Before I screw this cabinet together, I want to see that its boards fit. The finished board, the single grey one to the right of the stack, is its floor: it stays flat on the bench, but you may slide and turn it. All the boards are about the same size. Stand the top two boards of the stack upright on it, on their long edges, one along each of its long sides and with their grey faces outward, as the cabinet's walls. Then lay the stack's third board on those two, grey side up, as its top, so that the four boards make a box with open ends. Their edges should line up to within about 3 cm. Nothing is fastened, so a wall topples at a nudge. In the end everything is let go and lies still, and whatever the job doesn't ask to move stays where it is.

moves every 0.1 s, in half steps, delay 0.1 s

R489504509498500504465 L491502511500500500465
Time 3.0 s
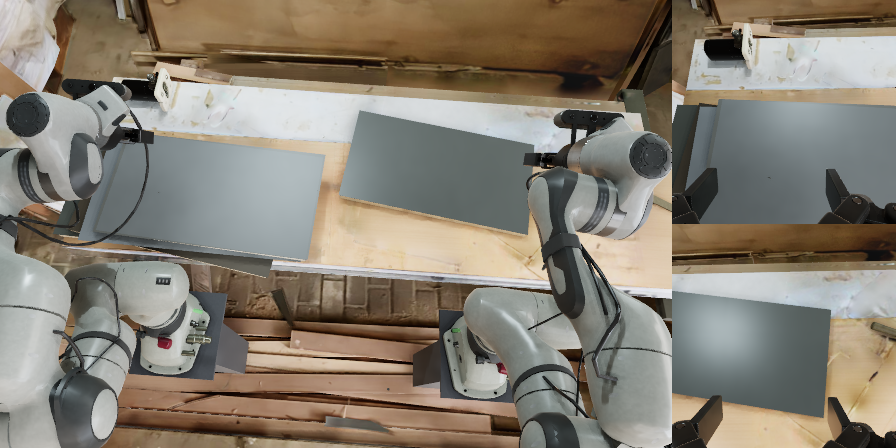C568 R626725378504588548600500492088e599677230 L386726391502589546600501493088e396678242

R477508516499498508465 L480504520500500498465
R461512532497496514467 L464508540500500498468
R452514541496496520477 L455510551500500498478
R446516545494494523487 L451510555500500498488
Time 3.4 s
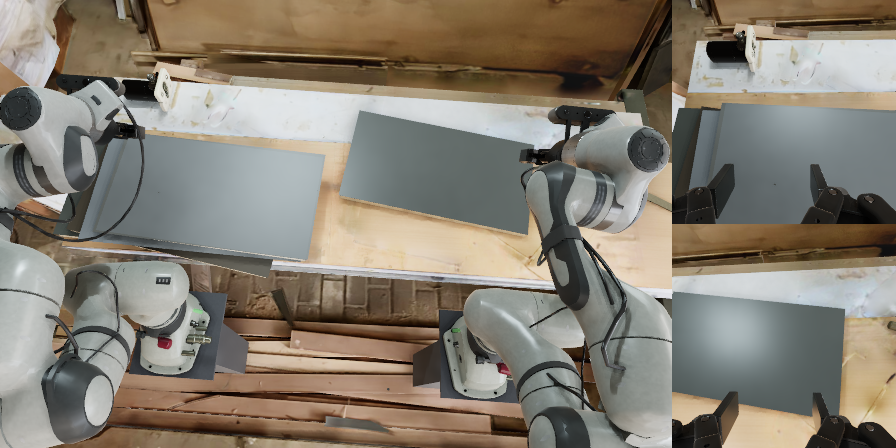C568 R620727382497588547600507493061e602674233 L381728396503588546600500493061e395674247

R446516547496494522500 L449510555
R448516543496496520500 L451508551500502498500
R448518541496496520500 L455510553500502496500
R446516543496494520500 L455510555
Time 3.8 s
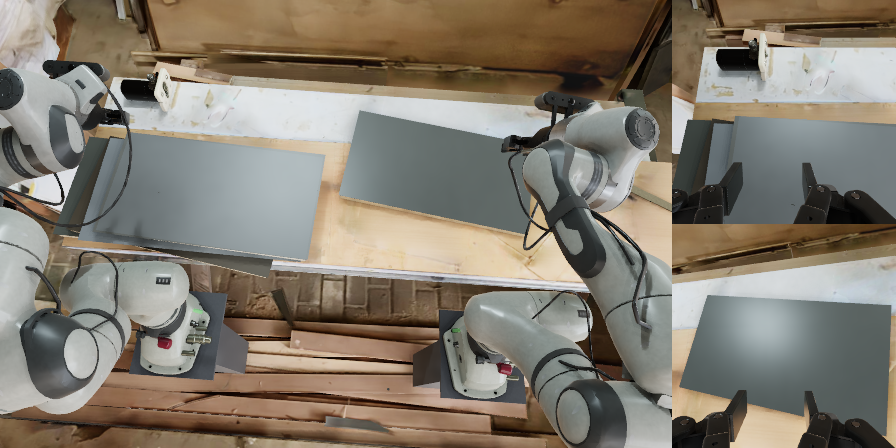C568 R608731392480588543597524496052e610665245 L369731408505589546600498493053e391663261

R446516543496494520500 L455508555500500496500
R445518537496494520500 L455508553
R443520534496494522500 L453508553502500496500
R443522534496496522500 L453510553502500496500
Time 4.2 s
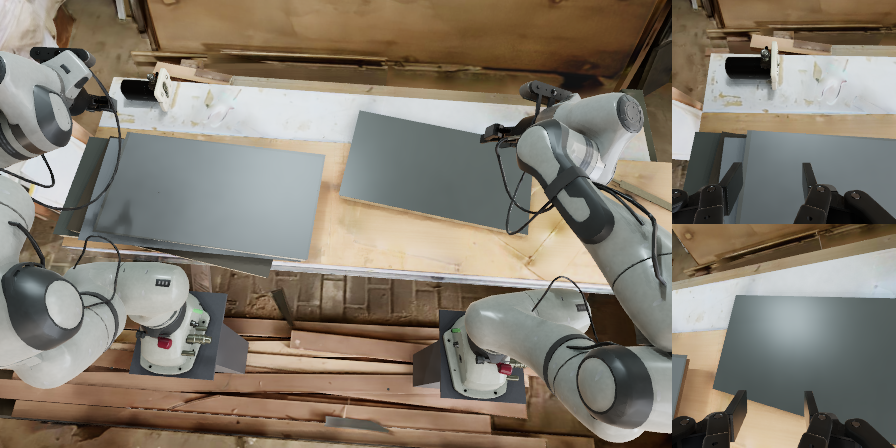C568 R596735399465585539592539499052e616659256 L359733419507589546600496494053e387657275

R443524530496496522500 L453514551499502492500
R438526526496494520500 L451516549499502490500
R440526522496494520500 L448516545499502490500
R442526520496496520500 L449520537499502486500
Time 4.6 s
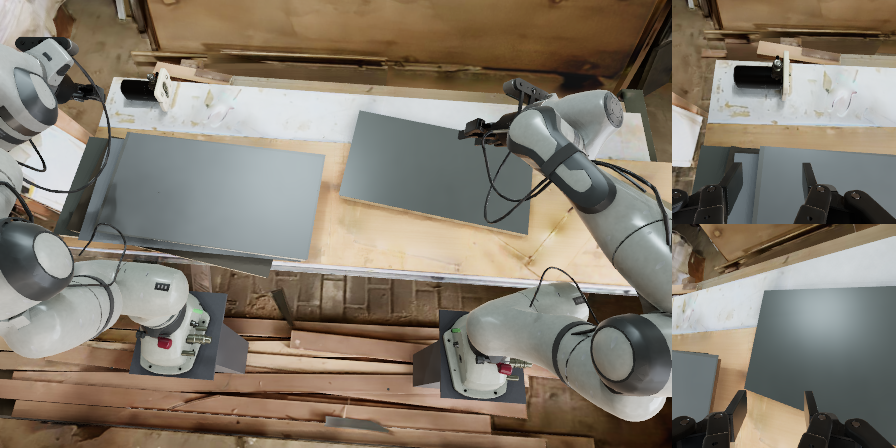C568 R583741404451580534585552500053e620656267 L349736428512588545599490493053e383653289

R439528514498496522500 L449524533500502480500
R439530510498496520500 L443526532500502478500
R440534504498496518500 L446530523500502476500
R438534500496494518500 L453530517497502474500
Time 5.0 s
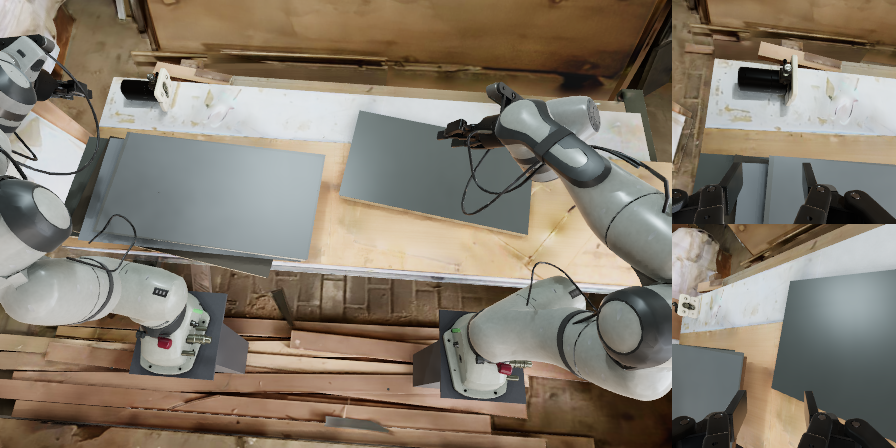C568 R571747405439573531577564501053e622654276 L338742433525586545597475493053e381653305

R442532500498496518500 L453530511499502474500
R443534493498496518500 L456526506499502474500
R443536490498496518500 L462528502499502474500
R444536485498496516500 L464528498498502476500
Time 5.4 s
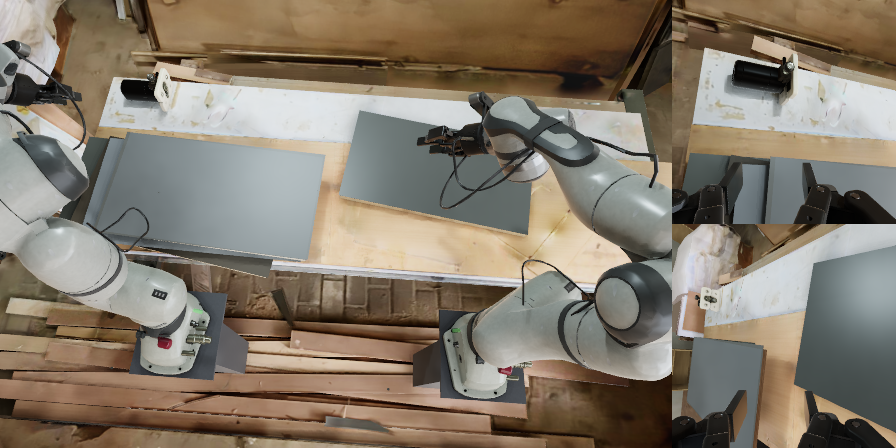C568 R558754403429565527568574502053e621653285 L329749433541580543590457493053e381655324

R446536483497498514500 L467526493499500474500
R444534477497498514500 L469524489499500472500
R447536475497496514500 L469526487499502474500
R450536479497496514500 L471526487499502474500
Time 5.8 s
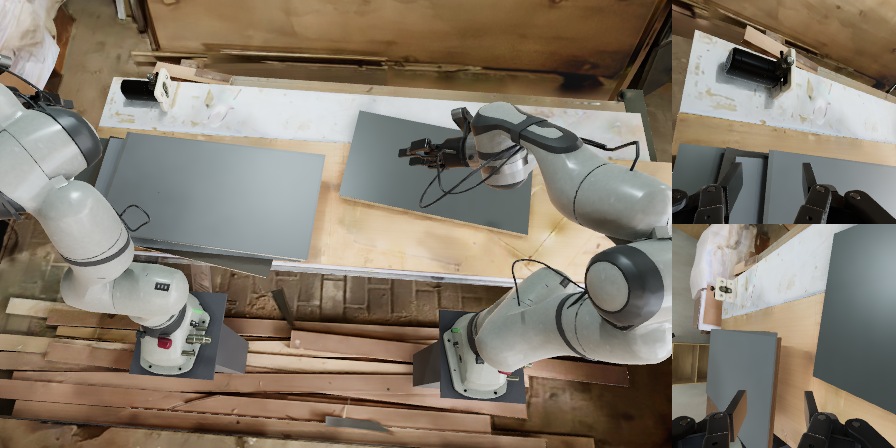C568 R547761399422558523560580501053e618652292 L322755430556571542580441494053e378662340

R448536477497498514500 L475526488499502474500
R448536477499498514500 L474526482499502474500
R447536475499496514500 L472524481497502474500
R450534477497496514500 L476522480497502474500
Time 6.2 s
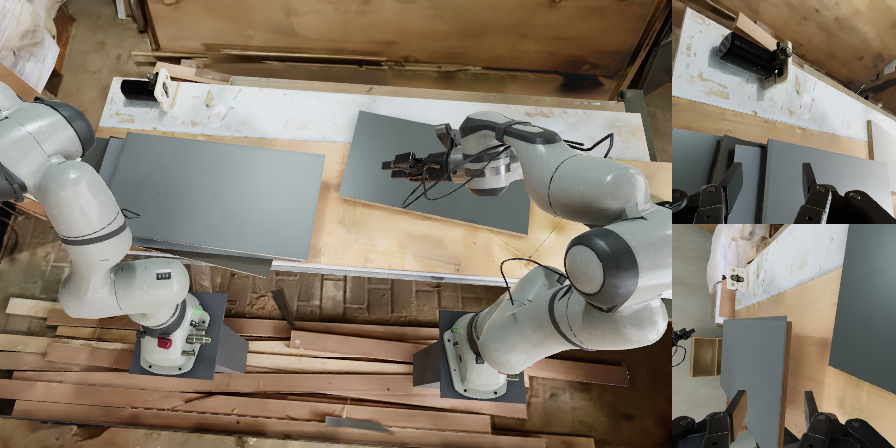C568 R538767394417551521552585501053e612652298 L318760427567561541569428495053e370670349

R450536477497498512500 L476524482500500476500
R447536475497498512500 L476526480499500474500
R445536475497498514500 L476526478499502472500
R447536475497498514500 L476524480497502474500
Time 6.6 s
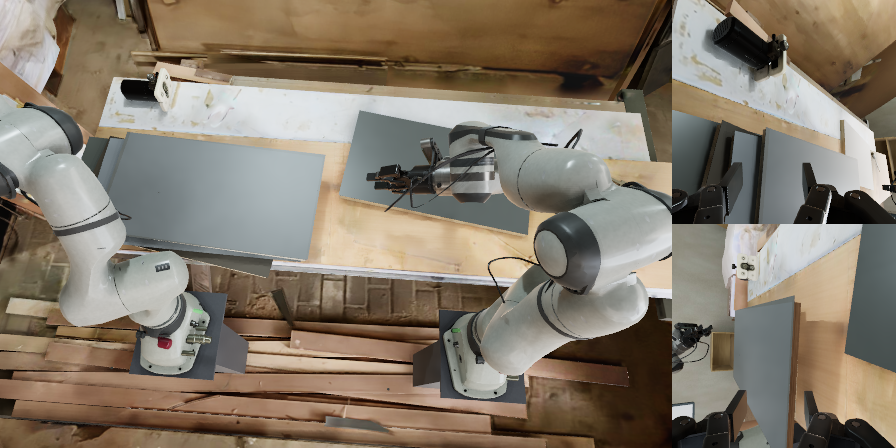C568 R526775388411542517542591499053e601653307 L313766421579546540552415495053e357682354

R448538477499498514500 L474524480497500474500
R445536475499496514500 L478522480497500474500
R448536477497496514500 L476524480499502474500
R446536481497498512500 L472526479499502474500
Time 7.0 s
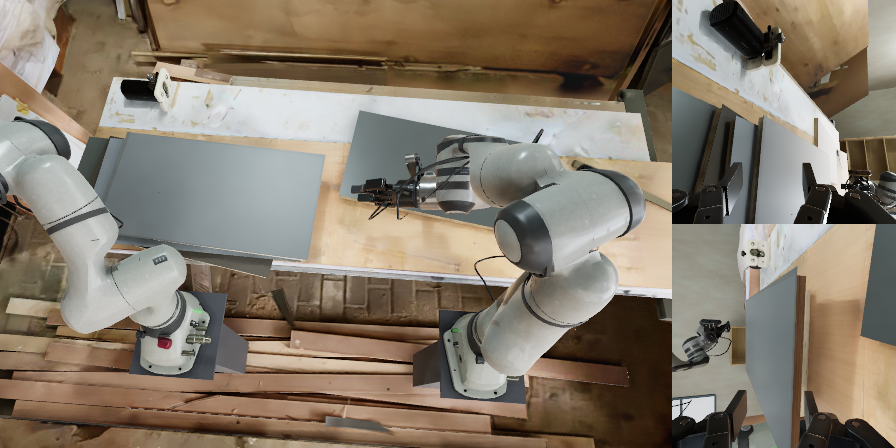C568 R516782383407534515534594499053e590656314 L309771416586533539537407497053e346693355

R444536483499498510500 L474522480497502474500
R444536483499498508500 L474522480497500474500
R443538491499500506500 L476530478499500474500
R442538500 L476534478499502474500
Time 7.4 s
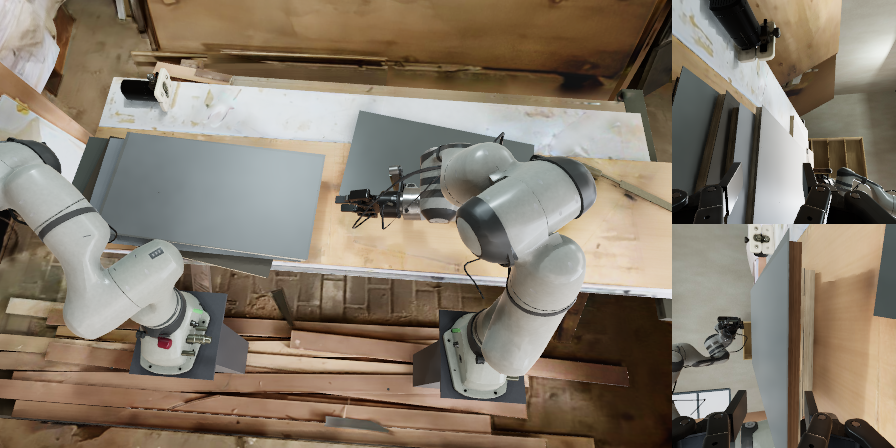C568 R504790379405527513527596498053e576663321 L303777411591515539517401498053e333709351

R442538500500500502500 L476534478499502474500
R464522500 L478544482500502478500
R490506503 L484554483498500480500
R506494503 L491556487498500482500
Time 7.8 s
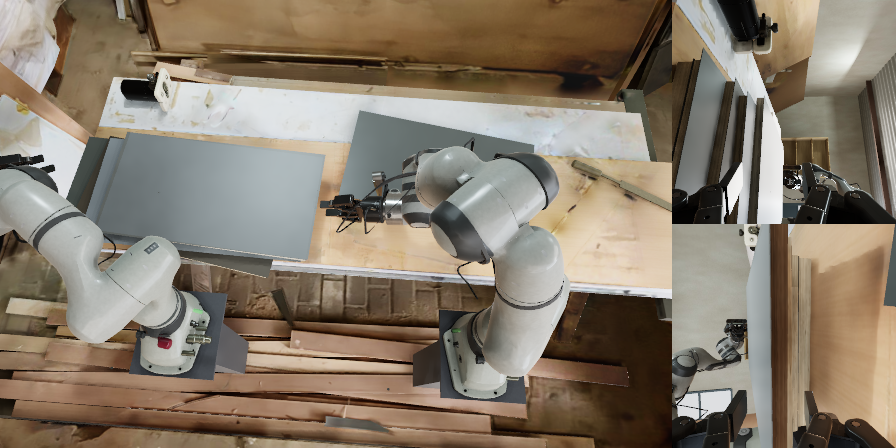C568 R496795379404527513526596498053e569668324 L300787406592500539500400499053e325726345

R504496500 L493534495501500488500
L496524498
L500522502
L506530501
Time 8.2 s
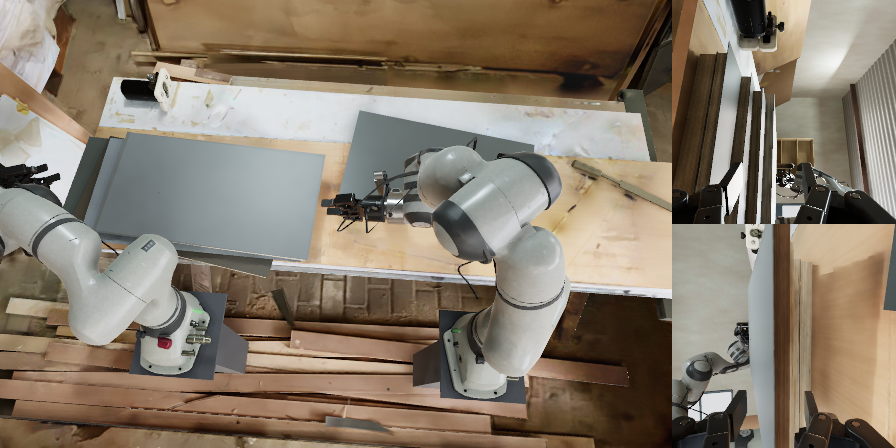C568 R496794379404526513526596498053e569667324 L299794405592495539495400499053e322737341

L506530499
L502522500
L500516500
L500516500
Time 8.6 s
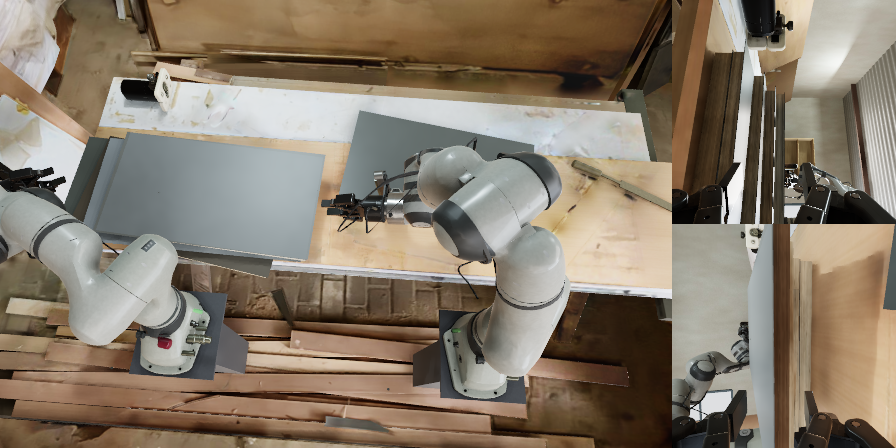C568 R496795379404526513526596498053e569667324 L300799405592495539495400499053e322740340

L502516500
L500514500
L500512500
L500508500
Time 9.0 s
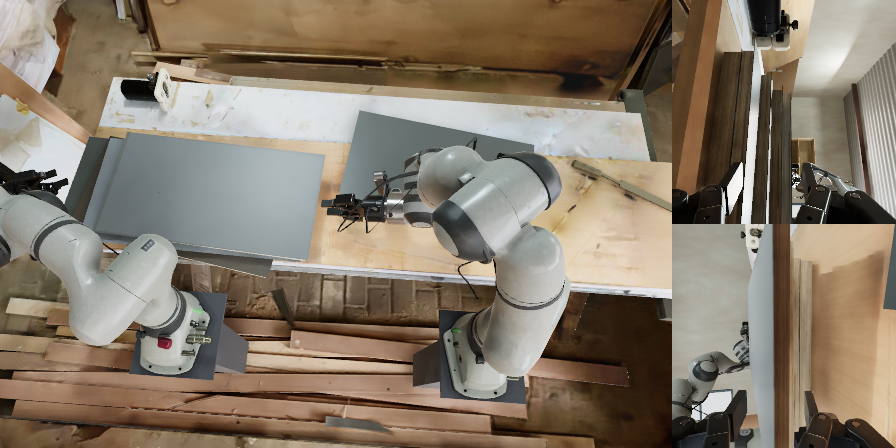C568 R496795379404526513526596498053e569667324 L300802405592495539495400499053e322743340

hold
hold
hold
R478506502
R460510504
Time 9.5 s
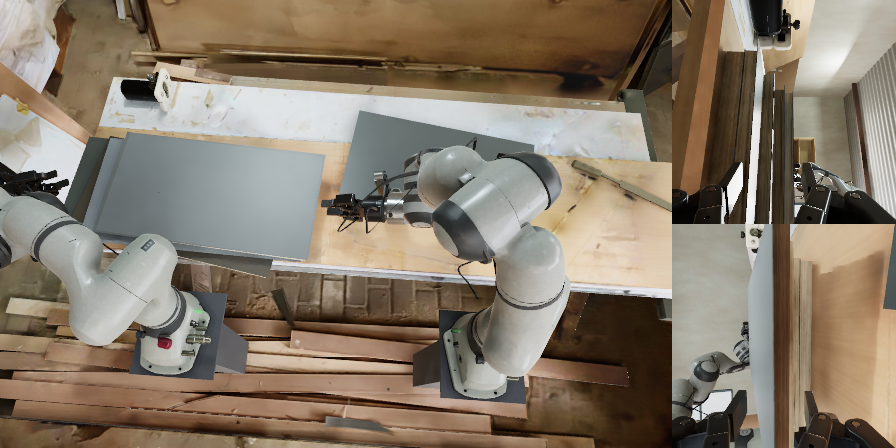C568 R496795379404526513526597498053e568668324 L300802405592495539495400499053e322744339

R452512507
R475508507
R485504508
R484504506
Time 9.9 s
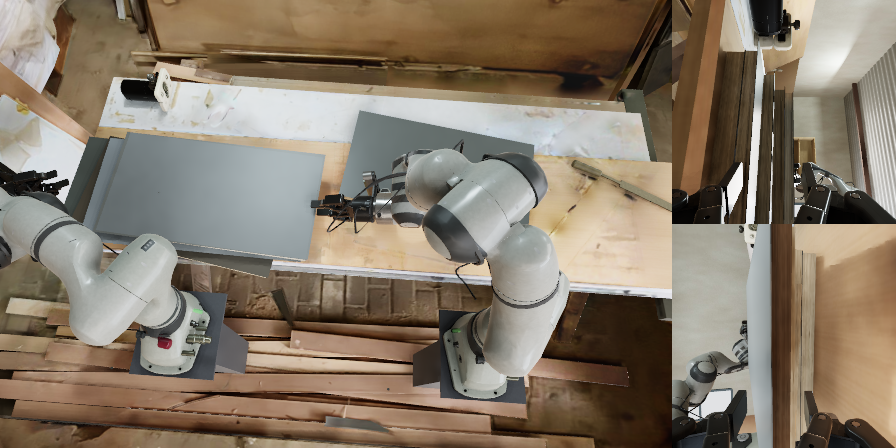C568 R489796380404526513526597498053e565670325 L300802405592495539495400499053e322744339

R478506504
R480506506
R486504505
R486504505
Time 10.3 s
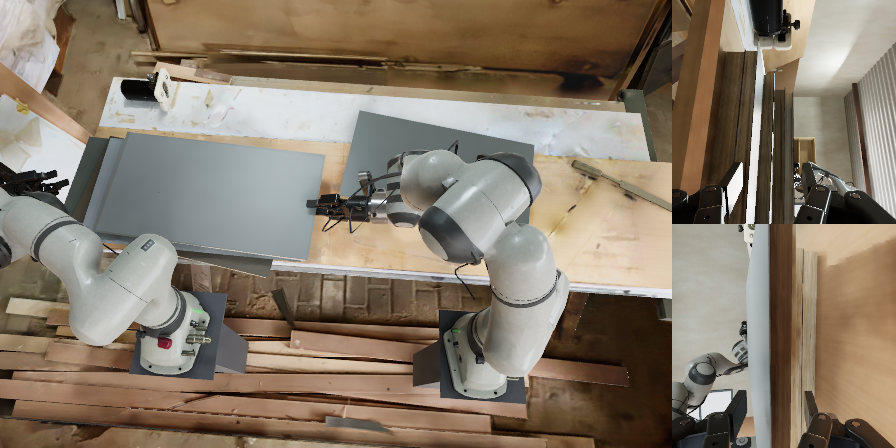C568 R486797380404526513526597498053e564671325 L300802405592495539495400499053e322744339

R484506504
R484504504
R492502503
hold
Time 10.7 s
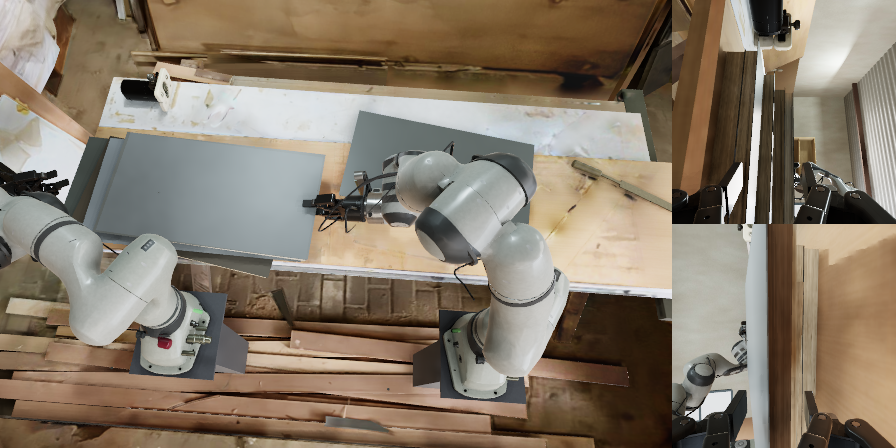C568 R483798380404526513526597498053e563672325 L300802405592495539495400499053e322744339

hold
hold
hold
R500500502500500500460
R500500500500500500460
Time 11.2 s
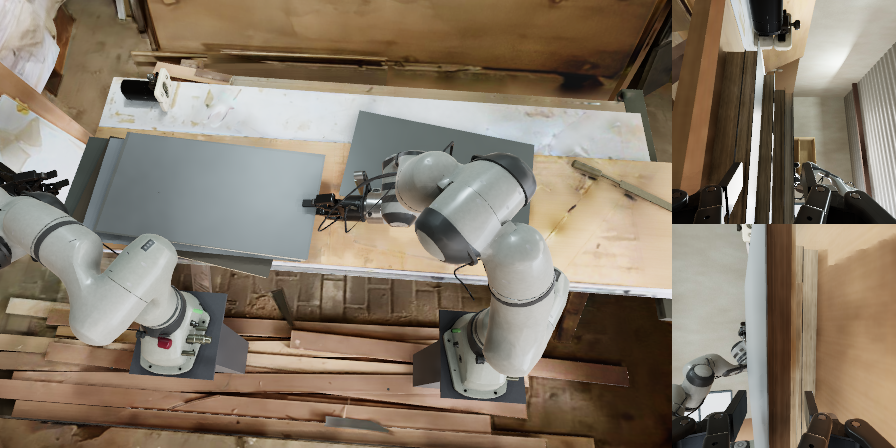C568 R483798381404526513526597498051e563672325 L300802405592495539495400499053e322744339

R500500500500500500460
R500500500500500500460
R500500500500500500470
R498498500500500502474
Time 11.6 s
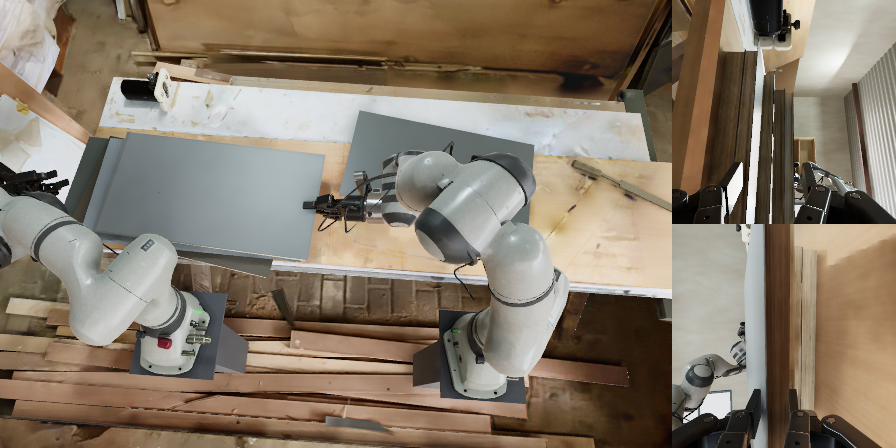C568 R483798381404526513526596498026e562672325 L300802405592495539495400499053e322744339

R498498500500500502474
R498498500500500502474
hold
hold
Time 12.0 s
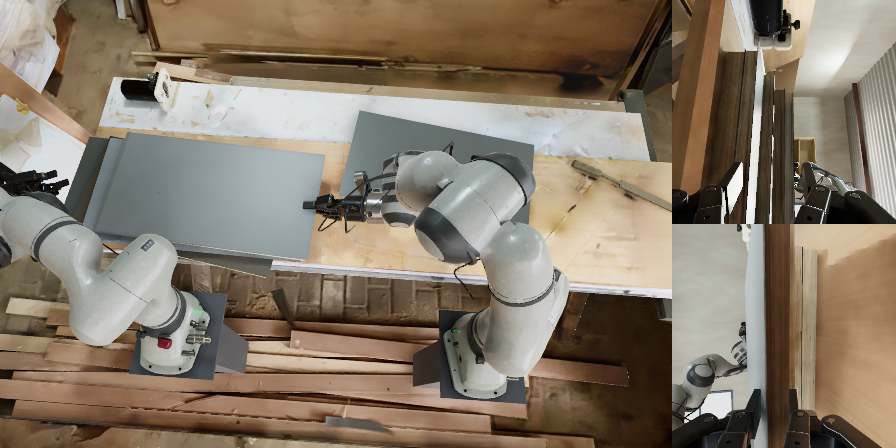C568 R483798381404526513526597498026e562673326 L300802405592495539495400499053e322744339

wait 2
R498490500501500508490
R498482502502500516490
R498472502502500522490
R500466504502500522476
R498460502502500520477
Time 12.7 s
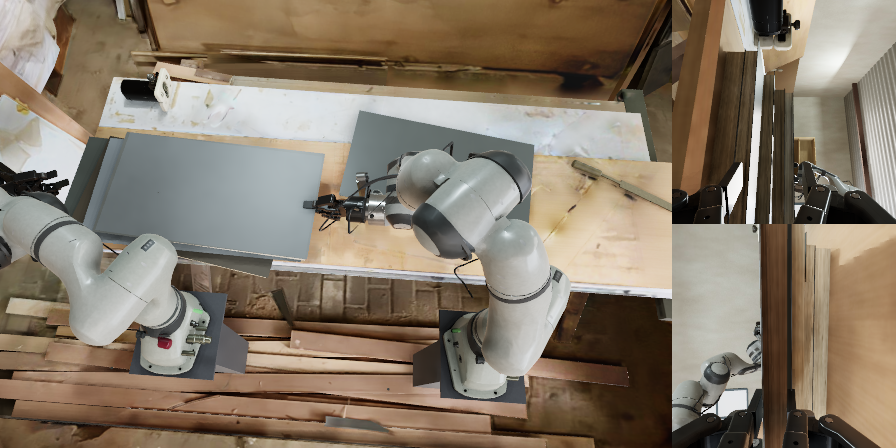C568 R483796381402516513516599499022e562674328 L300802405592495539495400499053e322744339

R498458500502500516478
R492456501501500508479
R486452501500500500480
R466446503500500498481
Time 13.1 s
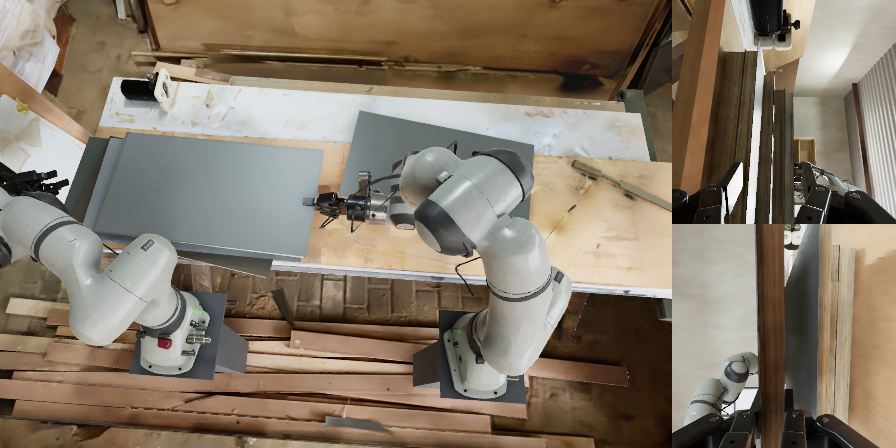C568 R482789381401509514509600500020e564673328 L300802405592495539495400499053e322744339

R452450505500500496490
R434468506
R427480509
R425484511500500500490
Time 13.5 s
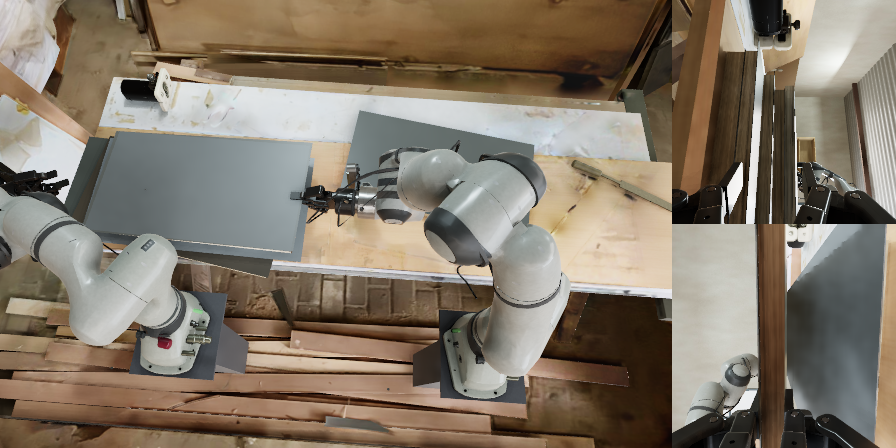C568 R471783382402512513512599500020e564670324 L300802405592495539495400499053e322744339

R425488513
R427488513
R427492513498500500490
R427494513
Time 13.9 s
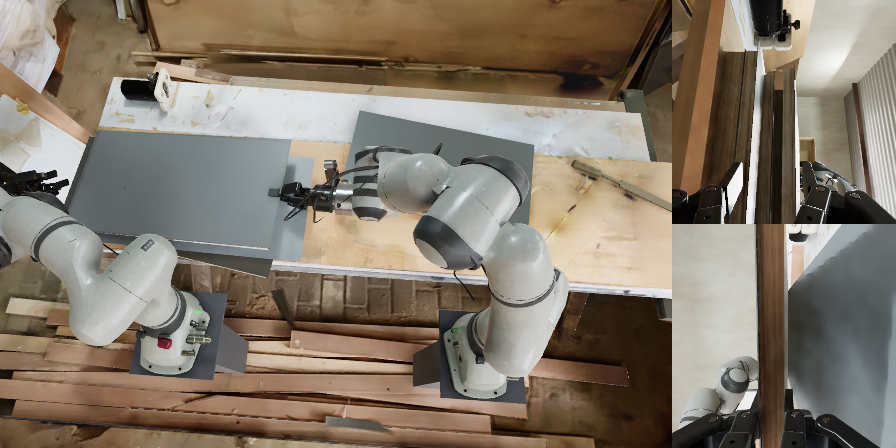C568 R456782384402513513513599499020e559673323 L300802405592495539495400499053e322744339

R427492515500500498490
R433492513
R457494510
R465494507
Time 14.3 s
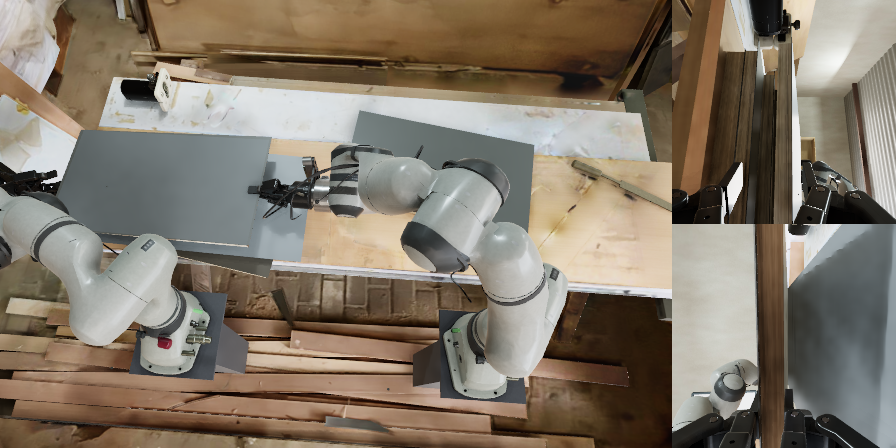C568 R443782385402514513514599499020e555678324 L300802405592495539495400499053e322744339

R469494509
R465492509500500498490
R469492507
R478494504
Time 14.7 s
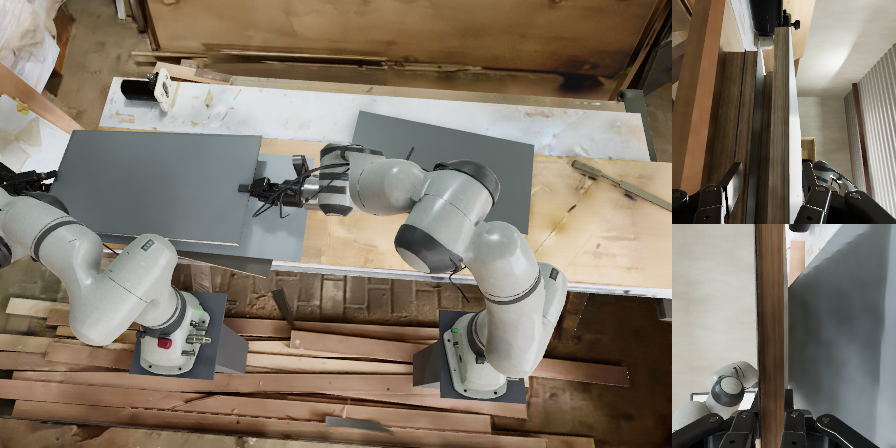C568 R438782386402514513514599499020e552680324 L300802405592495539495400499053e322744339

R482496504
R482496504
R482494504
R482494504
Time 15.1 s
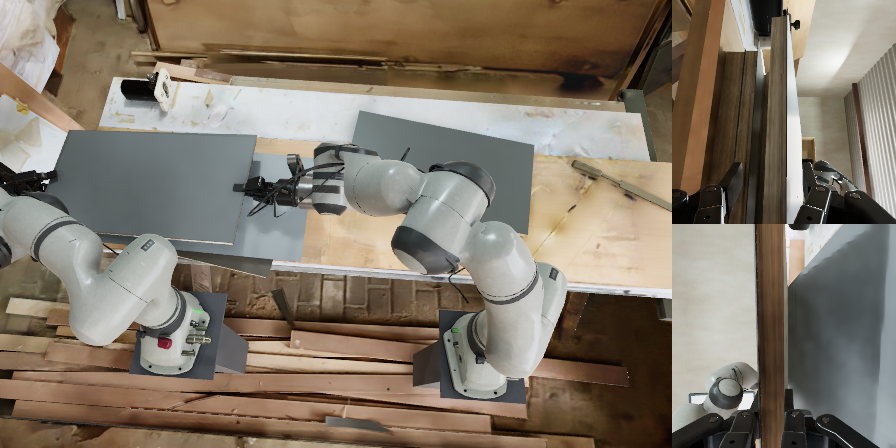C568 R434782387402515513515599499020e551681324 L300802405592495539495400499053e322744339

R484494506
R490496505
R496494502
R498494502
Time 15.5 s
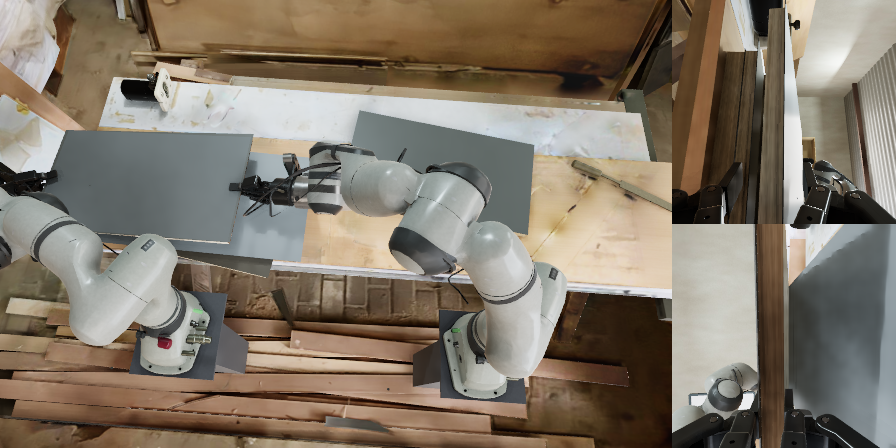C568 R432782387402515513515599499020e550682324 L300802405592495539495400499053e322744339

R500496502
R500496502
R500494502
R500494502
R500496502
R500496502
R500494502
R500494502
R500496502
R500496502
R500494502 L500492500498500498460
R500494502 L498486500498500496460
R500494502500500504490 L498480500499500494460
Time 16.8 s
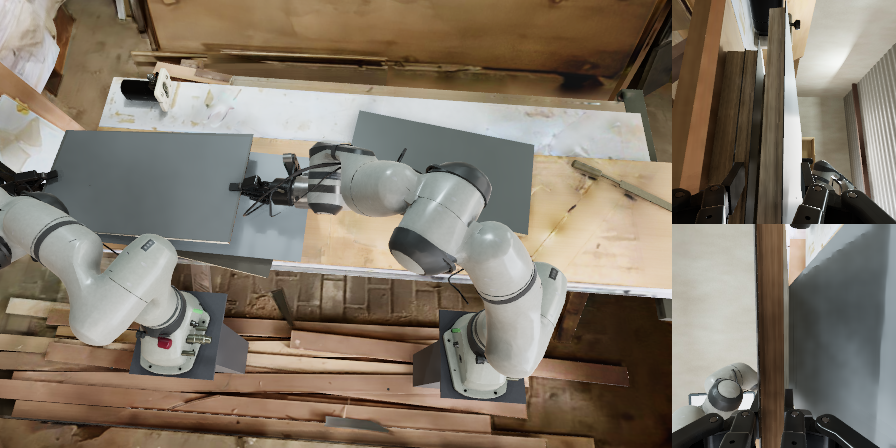C568 R432782387402515513515599499020e550682324 L300801405592494538494400500040e322744339

R500494502 L496478500499498494460
R498494502501498506490 L496474502499498492470
R498490502501498508490 L496456502501500490479
R506482501501498508490 L502444502502500496481
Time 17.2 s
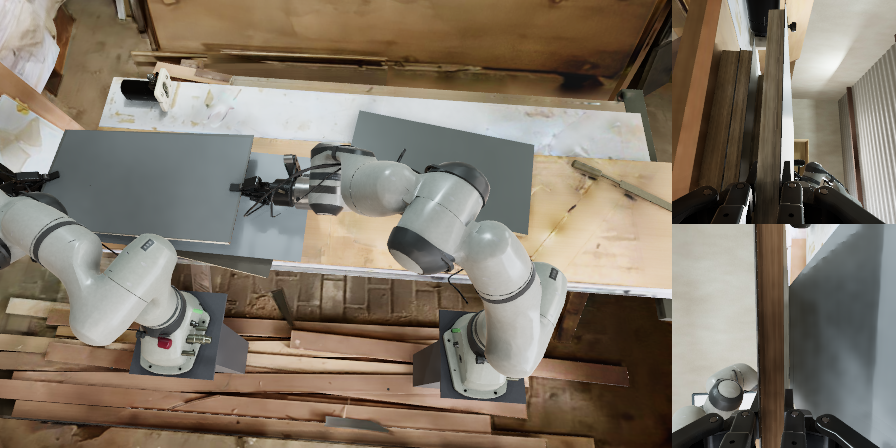C568 R432783387402512513512599499020e550683325 L300799405592492539490400501020e322740340

R514478499501498510490 L512440501502500502481
R530472499501500510490 L526428501501500506481
R538470500499500510490 L536422502499500506490
R530474501499500508490 L530440501498500504490
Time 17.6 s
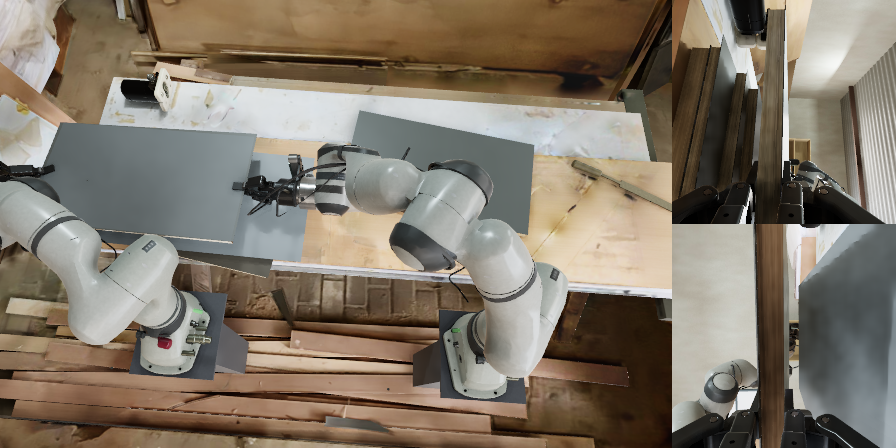C568 R436780387401507512507600499020e551682326 L302789405592495539494400502020e324729343

R537478504497500508490 L536448502498500504490
R545478506495500509490 L545450506496500504490
R557472509493500511490 L559436510494500505490
R539474508497500506490 L539448508
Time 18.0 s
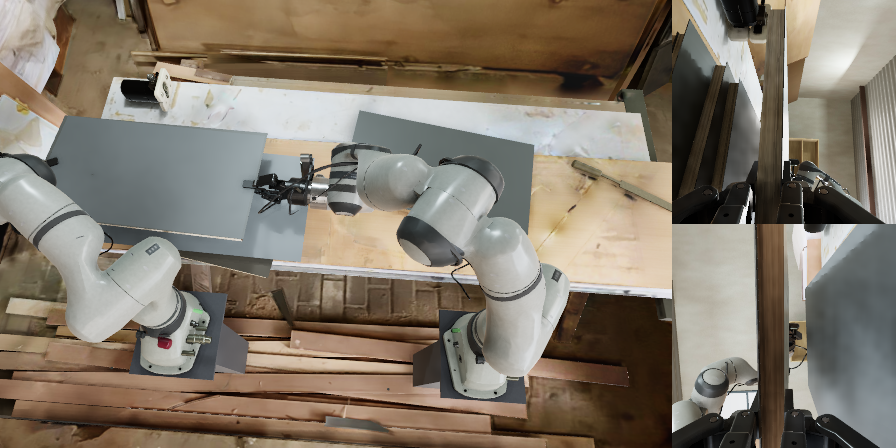C568 R445777388401502513501600495020e555679327 L312779407592502538500400506020e331711349

R541480508494500505490 L541468506494500501490
R549486509490502503490 L551482507492500499490
R570480515488502505490 L572470517488500501490
R577476523488504505490 L577462525488500503490
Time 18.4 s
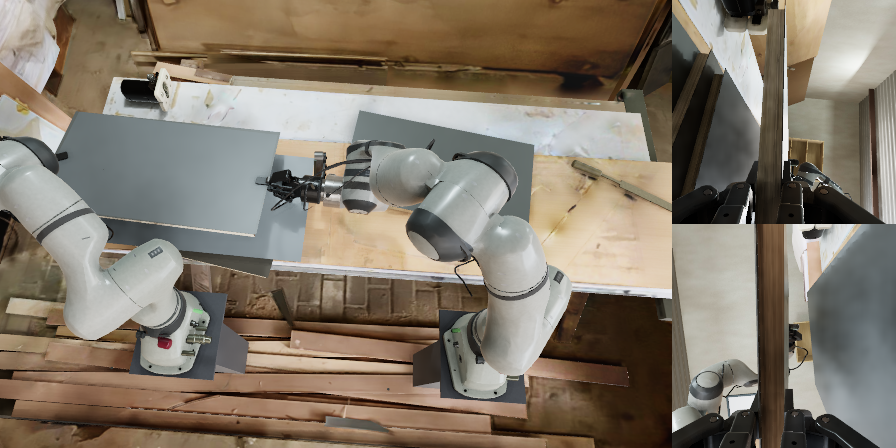C568 R453776390401501514500599489020e559676328 L319777409592505538501401511020e338701352

R570480519486504503490 L570470519488498501490
R566484516486506503490 L566482514488498501490
R568484515486508503490 L568480517488498501490
R570482519486510503490 L570474521488498501490
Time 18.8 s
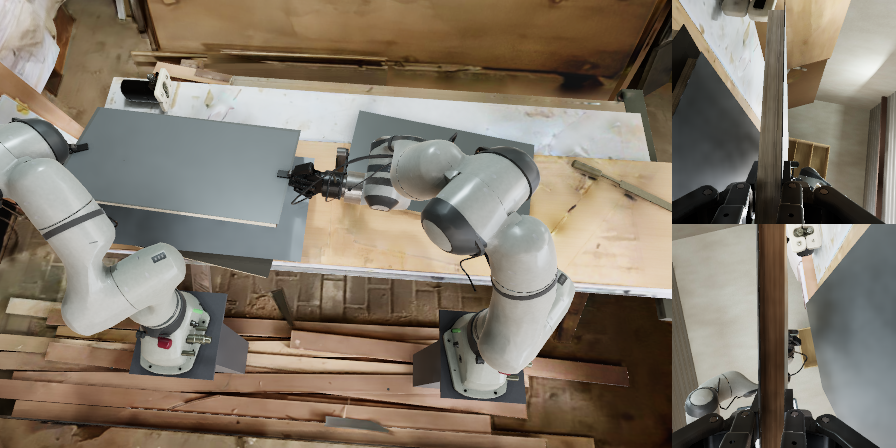C568 R467775394402501518498598480020e566672329 L334774413592511537504402521020e349688354

R568480517488510503490 L570476519488498501490
R568480517486510501490 L568478517488498501490
R568482517486510501490 L570478519488498501490
R568482517486510499490 L570478521488498501490
